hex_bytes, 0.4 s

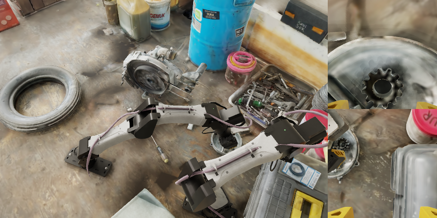R 354 719 382, 21 85 47, 90 2 -44, 46. L 289 936 530, 48 87 10, 19 0 -98, 47. Camera 983, 0 80 59, 100 0 0

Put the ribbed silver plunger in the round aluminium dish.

8008008008008008008145E66C94C184C8197AB831
